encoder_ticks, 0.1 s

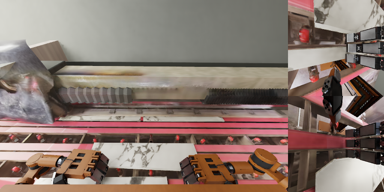R joints 97 -35 -116 -92 -32 -75 89, 151 -287 36, -39 -8 -92, -68 -65 34, 47, tips -131 -51 133, -147 -106 131, -125 -133 125, -102 -160 116. L joints -67 -61 -103 96 -119 -101 -92, 173 285 35, -36 12 -93, 61 -72 -33, 47, tips -133 59 130, -142 114 128, -117 138 116, -91 164 116. Torso joints 622. Base. Camera 84 1 716, 77 -1 -63, 0 -100 1
3152,1649,725,1002,1687,1194,3055,47,-131,-51,133,-147,-106,131,-125,-133,125,-102,-160,116,1282,1348,881,3139,693,895,1004,47,-133,59,130,-142,114,128,-117,138,116,-91,164,116,622,0,0,2048

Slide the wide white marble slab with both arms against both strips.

3159,1647,724,1006,1684,1191,3057,47,-131,-51,133,-146,-105,131,-125,-134,126,-101,-159,116,1275,1346,881,3134,697,894,1014,47,-132,59,130,-142,114,128,-117,138,116,-91,164,116,622,0,0,2048
